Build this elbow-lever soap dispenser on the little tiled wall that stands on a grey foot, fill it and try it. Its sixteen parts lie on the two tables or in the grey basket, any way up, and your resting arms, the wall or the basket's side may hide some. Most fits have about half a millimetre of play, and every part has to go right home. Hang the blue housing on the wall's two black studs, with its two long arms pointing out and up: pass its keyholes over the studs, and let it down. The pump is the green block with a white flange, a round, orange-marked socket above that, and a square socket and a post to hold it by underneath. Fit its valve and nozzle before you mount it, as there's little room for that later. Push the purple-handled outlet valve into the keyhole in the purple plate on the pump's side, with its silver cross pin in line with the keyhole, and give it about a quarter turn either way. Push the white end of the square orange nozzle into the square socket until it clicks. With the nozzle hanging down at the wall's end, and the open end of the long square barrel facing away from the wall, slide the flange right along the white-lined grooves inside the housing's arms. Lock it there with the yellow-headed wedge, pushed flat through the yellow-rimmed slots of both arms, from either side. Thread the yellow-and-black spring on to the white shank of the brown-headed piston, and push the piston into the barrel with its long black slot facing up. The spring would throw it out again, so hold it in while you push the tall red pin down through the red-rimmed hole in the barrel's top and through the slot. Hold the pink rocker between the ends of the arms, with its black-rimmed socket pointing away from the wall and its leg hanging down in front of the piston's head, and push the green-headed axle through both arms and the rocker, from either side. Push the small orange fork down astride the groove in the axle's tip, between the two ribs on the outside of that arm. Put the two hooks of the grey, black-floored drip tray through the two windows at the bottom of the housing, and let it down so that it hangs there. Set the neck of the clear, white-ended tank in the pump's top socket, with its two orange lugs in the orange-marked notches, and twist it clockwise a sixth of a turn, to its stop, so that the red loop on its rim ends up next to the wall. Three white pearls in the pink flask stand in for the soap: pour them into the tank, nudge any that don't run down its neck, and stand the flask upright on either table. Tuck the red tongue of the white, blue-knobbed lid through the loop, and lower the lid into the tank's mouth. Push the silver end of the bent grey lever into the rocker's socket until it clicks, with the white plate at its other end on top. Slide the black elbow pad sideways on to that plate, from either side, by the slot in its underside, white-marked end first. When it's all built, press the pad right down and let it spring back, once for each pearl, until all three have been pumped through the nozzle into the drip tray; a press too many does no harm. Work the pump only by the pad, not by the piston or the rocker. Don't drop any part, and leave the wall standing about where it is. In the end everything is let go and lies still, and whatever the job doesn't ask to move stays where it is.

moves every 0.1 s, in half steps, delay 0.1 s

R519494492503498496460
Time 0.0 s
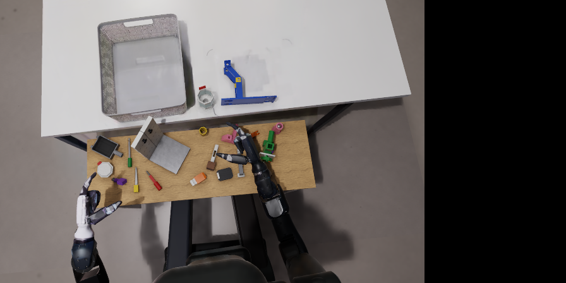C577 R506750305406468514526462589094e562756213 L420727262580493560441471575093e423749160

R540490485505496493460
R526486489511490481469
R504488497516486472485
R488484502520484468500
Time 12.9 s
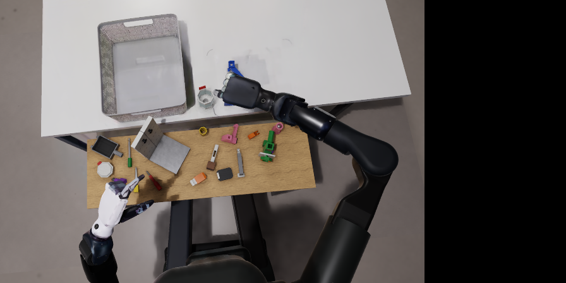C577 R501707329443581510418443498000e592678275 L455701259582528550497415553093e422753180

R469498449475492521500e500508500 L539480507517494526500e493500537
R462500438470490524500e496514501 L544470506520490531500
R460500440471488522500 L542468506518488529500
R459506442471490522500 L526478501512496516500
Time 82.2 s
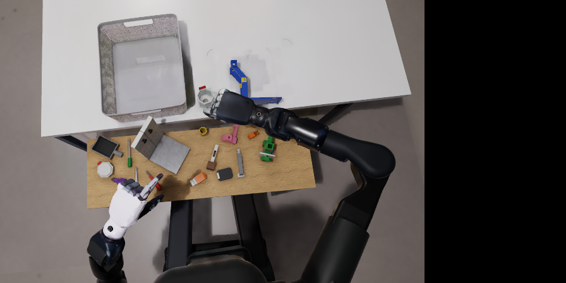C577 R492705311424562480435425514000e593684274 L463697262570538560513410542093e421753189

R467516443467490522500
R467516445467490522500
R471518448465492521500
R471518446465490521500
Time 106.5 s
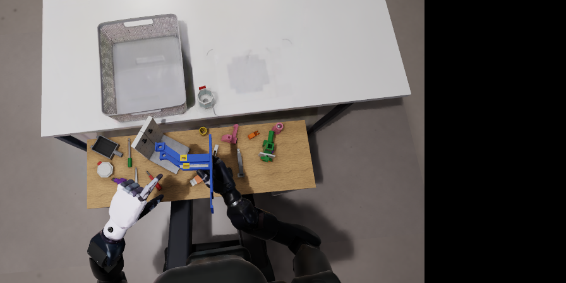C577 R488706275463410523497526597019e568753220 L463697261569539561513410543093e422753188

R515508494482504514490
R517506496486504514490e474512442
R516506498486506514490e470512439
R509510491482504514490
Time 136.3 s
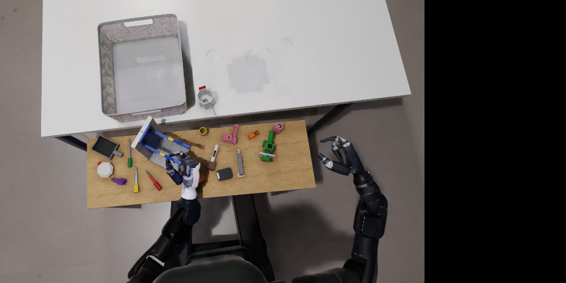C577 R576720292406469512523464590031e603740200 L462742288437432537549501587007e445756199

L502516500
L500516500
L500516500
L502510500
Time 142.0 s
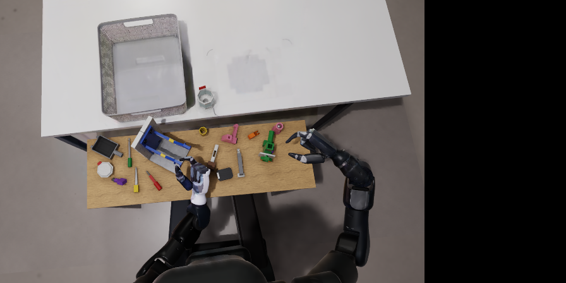C577 R554731294404496473476466591031e600739220 L470745283436432536549501587018e451756197

R432518507503470476500
R438512512507472475500
R438512510507470475500
R440512508507470475500
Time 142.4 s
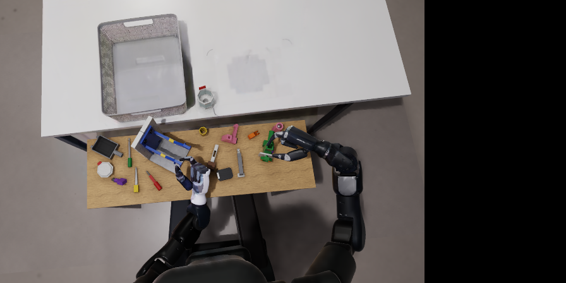C577 R540739293414514451449473582031e597737232 L470745283436432536549501587018e451756197

R440512508507472475500e497466564
R441512506507472475500e499462564
R458508511512476471500
R462506513514478472500
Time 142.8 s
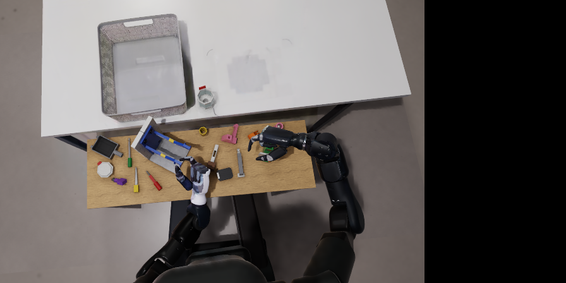C577 R529745292428528437431482570031e595733241 L470745283436432536549501587018e451756197

R455512504512474471500
R453512502512474473500e486458561
R457510502514476474500e490452559
R472504514518480472500
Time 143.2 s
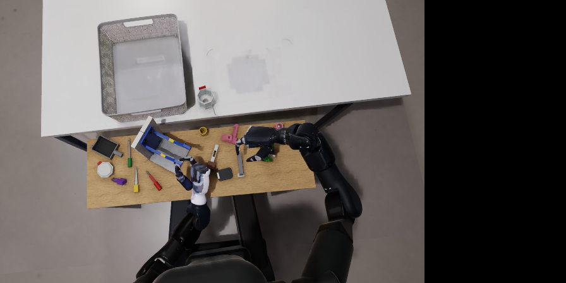C577 R520752289452547426415498553031e591727253 L470745283436432536549501587018e451756197

R478504515518480472500
R473512504516476472500e477458551
R473514502516476472500e479454550
R482504514522480473500
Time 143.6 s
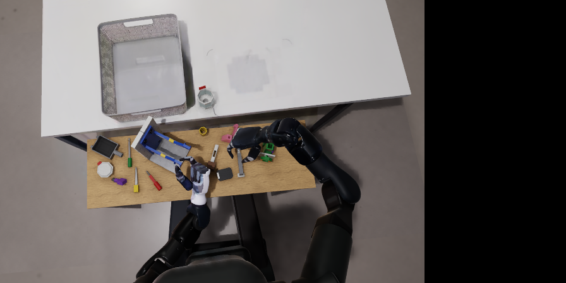C577 R517758288477562425409513539031e588720261 L470745283436432536549501587018e451756197

R487502518522480475500
R489512507518478474500e477458539
R491516505520478474500e479454537
R499506520524480475500
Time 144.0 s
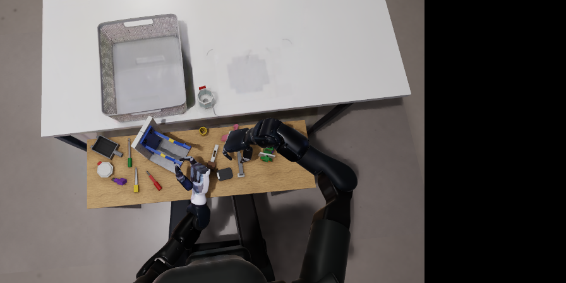C577 R517763289502573432408528527031e583714268 L470745283436432536549501587018e451756197

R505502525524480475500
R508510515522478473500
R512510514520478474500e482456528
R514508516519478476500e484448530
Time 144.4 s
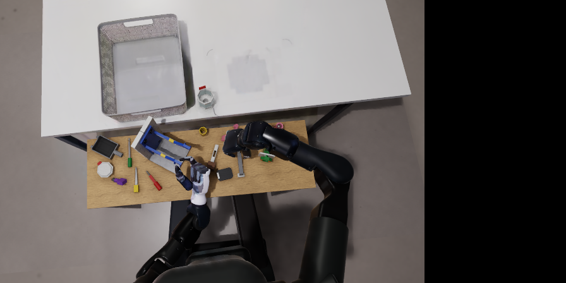C577 R521768291527579444412543519031e579708273 L470745283436432536549501587018e451756197

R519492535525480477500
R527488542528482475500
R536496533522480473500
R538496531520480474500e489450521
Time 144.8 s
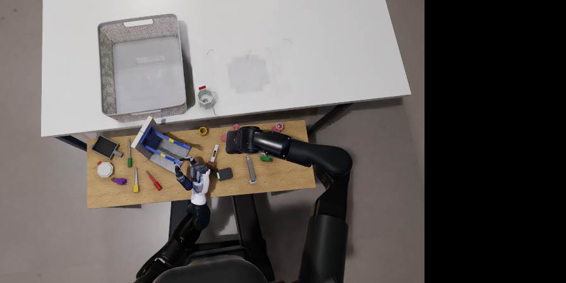C577 R528768298548579463419556516031e577701277 L470745283436432536549501587018e451756197

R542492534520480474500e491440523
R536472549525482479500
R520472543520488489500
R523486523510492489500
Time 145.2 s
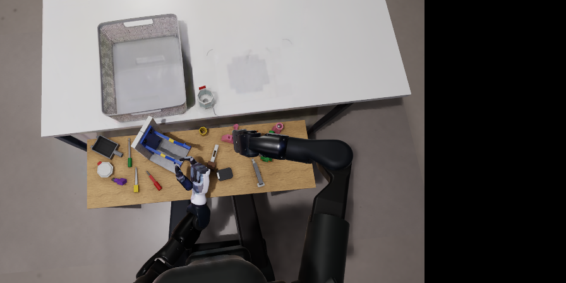C577 R535767304563575479426566514031e575694279 L470745283436432536549501587018e451756197

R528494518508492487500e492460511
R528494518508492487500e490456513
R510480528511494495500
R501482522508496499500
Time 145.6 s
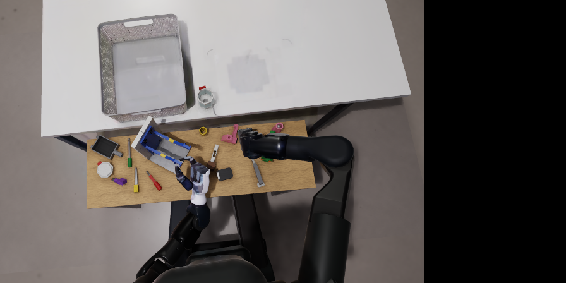C577 R540766306571569486432572513031e575689280 L470745283436432536549501587018e451756197

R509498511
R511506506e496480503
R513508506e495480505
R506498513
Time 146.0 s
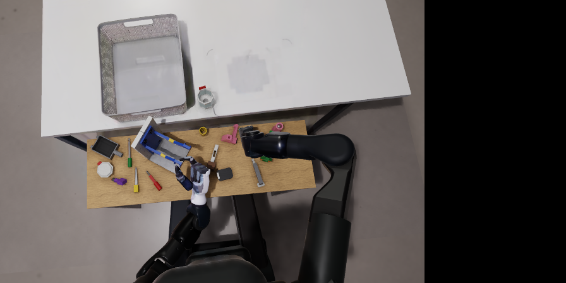C577 R543768307572569487433573512031e574687281 L470745283436432536549501587018e451756197

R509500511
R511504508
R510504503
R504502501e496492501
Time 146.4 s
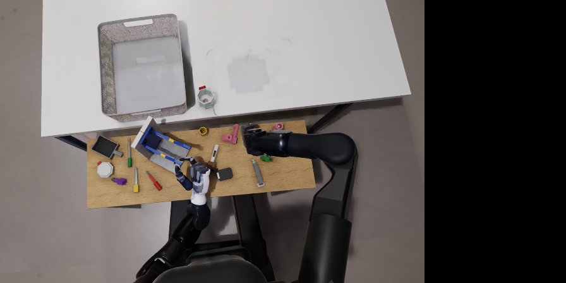C577 R544767309571569487432572513031e574686281 L470745283436432536549501587018e451756197

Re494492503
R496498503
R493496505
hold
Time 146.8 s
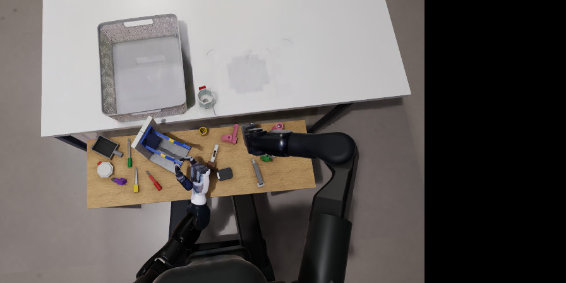C577 R544767309571569487432572513031e574685281 L470745283436432536549501587018e451756197

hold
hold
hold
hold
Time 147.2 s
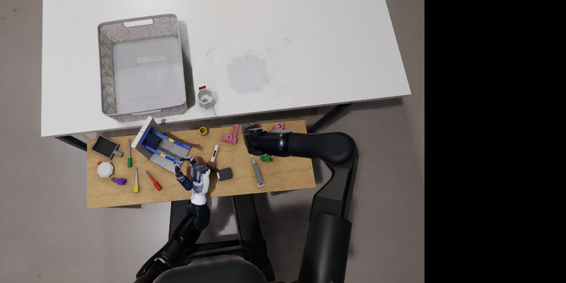C577 R544768309571569487432572513031e574685281 L470745283436432536549501587018e451756197

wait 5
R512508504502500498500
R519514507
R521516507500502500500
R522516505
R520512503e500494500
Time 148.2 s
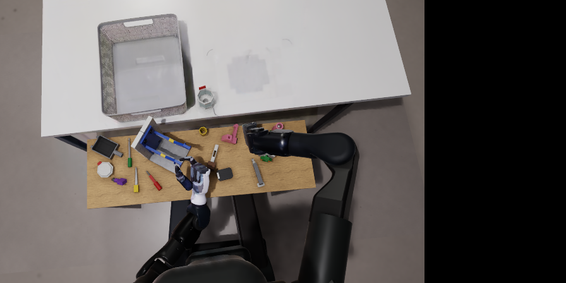C577 R546769310571570488432572514031e575685281 L470745283436432536549501587018e451756197

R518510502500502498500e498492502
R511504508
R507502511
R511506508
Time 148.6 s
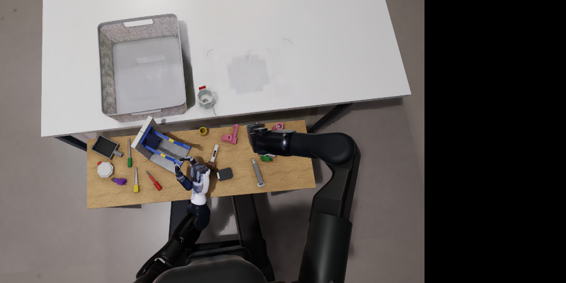C577 R549772311571569487432572514031e575685281 L470745283436432536549501587018e451756197

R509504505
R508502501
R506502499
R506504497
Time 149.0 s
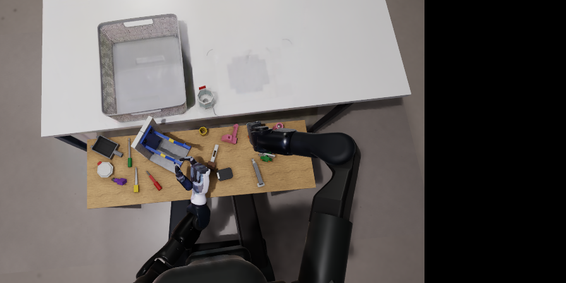C577 R549772312571570487432572515031e575685281 L470745283436432536549501587018e451756197

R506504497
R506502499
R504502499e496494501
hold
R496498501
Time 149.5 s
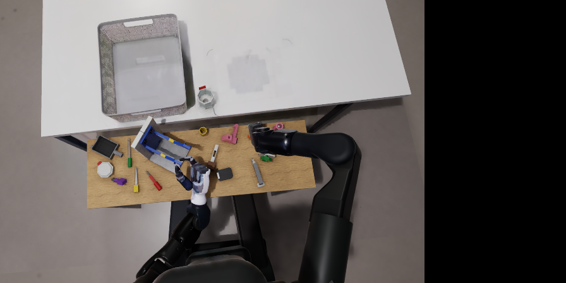C577 R552773311572568487433573514031e575685281 L470745283436432536549501587018e451756197

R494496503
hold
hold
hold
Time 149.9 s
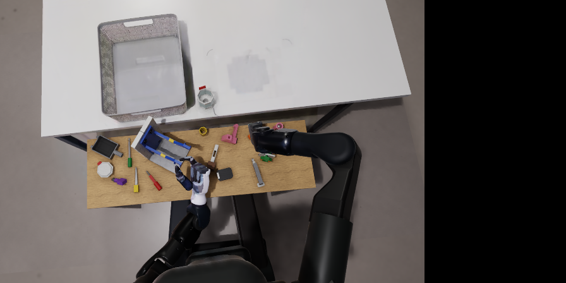C577 R551772312571569487433572515031e575685281 L470745283436432536549501587018e451756197

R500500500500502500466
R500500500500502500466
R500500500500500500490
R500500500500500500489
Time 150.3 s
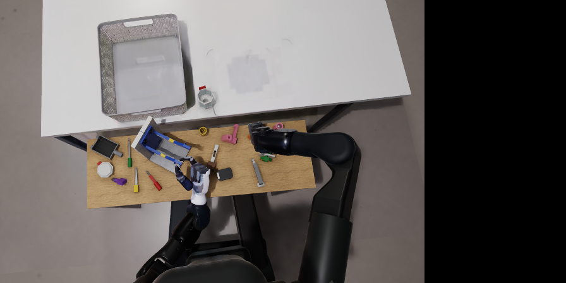C577 R551772312571569486433572515016e575684281 L470745283436432536549501587018e451756197

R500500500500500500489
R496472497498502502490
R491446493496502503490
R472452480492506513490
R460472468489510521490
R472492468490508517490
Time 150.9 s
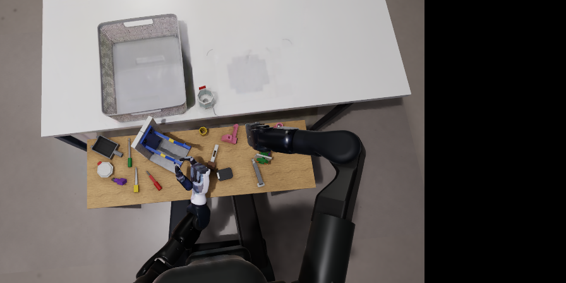C577 R544766307564574479427567514016e576680281 L470745283436432536549501587018e451756197

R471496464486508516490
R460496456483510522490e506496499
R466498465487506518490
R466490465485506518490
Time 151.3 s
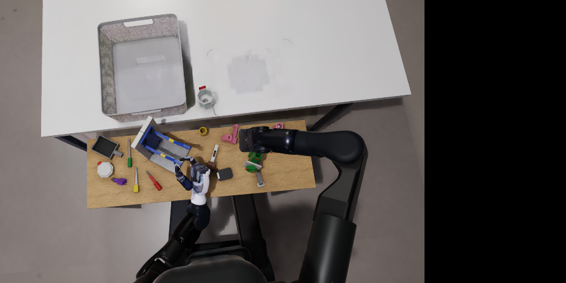C577 R538765300554578469420559511016e577680281 L470745283436432536549501587019e451756197

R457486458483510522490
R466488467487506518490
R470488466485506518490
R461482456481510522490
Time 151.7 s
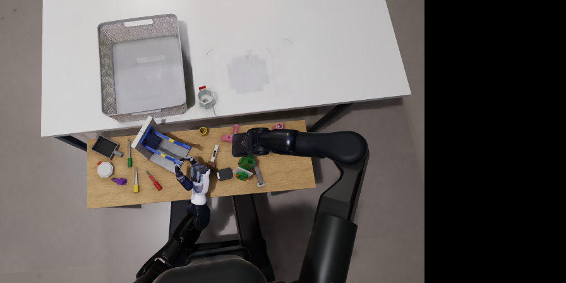C577 R529763293541581459414549510016e578680281 L470745283436432536549501587019e451756197

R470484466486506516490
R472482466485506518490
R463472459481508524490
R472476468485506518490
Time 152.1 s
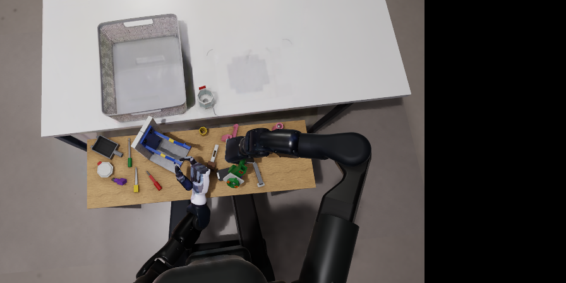C577 R520757284525580446407535510016e581680280 L470745283436432536549501587019e451756197

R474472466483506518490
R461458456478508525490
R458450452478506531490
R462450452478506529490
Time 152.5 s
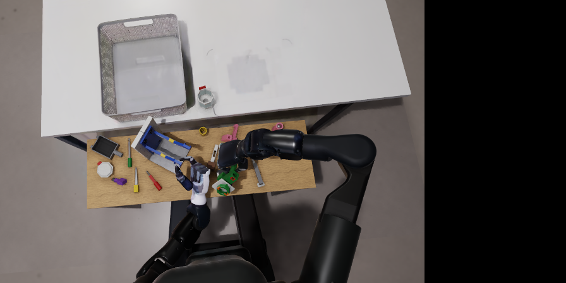C577 R511749276509576435403520510016e583681279 L470745283436432536549501587019e451756197

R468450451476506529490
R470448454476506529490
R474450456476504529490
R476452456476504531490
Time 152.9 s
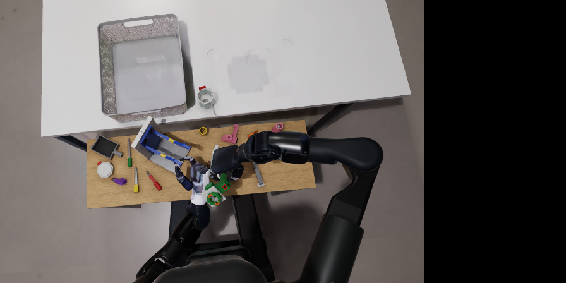C577 R503738267491564423401501512016e587683277 L470745283436432536549501587019e451756197

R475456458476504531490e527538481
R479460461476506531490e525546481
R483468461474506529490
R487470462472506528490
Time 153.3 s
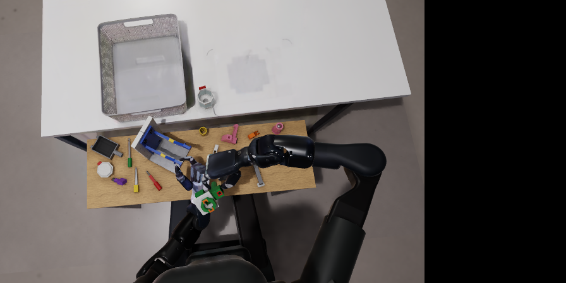C577 R497729261478550416403484516016e590688274 L470745283436432536549501587019e451756197

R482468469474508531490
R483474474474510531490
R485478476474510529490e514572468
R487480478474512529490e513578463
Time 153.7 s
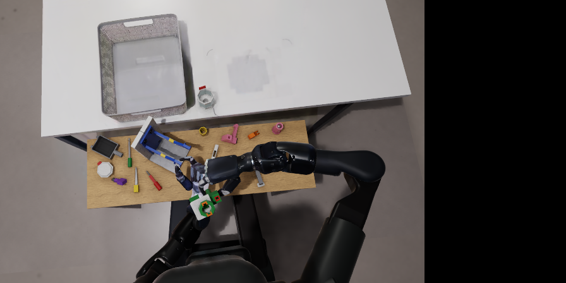C577 R493720257462528412411464527016e593697270 L470745283436432536549501587019e451756197

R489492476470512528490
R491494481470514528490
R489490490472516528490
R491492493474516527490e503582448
